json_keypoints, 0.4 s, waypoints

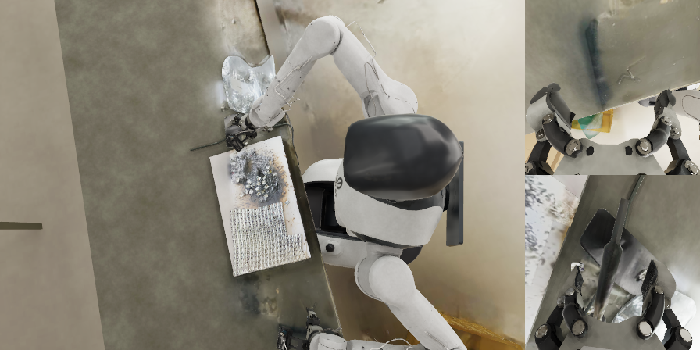R 486 -228 27, 50 14 -85, 73 -59 33, 91. L 143 482 106, 17 -1 -98, -4 -100 0, 120. Camera 326 157 1356, 3 -16 -99, -99 -12 -1
{"right": {"points": [426.0, -245.2, 129.0, 445.6, -195.3, 8.1, 527.2, -260.9, 45.3]}, "left": {"points": [121.6, 482.6, 224.6, 140.0, 411.8, 106.4, 145.2, 551.9, 106.5]}}

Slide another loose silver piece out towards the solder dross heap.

{"right": {"points": [429.8, -242.8, 127.0, 448.9, -192.4, 5.9, 531.4, -258.9, 43.5]}, "left": {"points": [121.3, 481.7, 224.8, 139.5, 411.0, 106.5, 144.7, 551.1, 106.6]}}
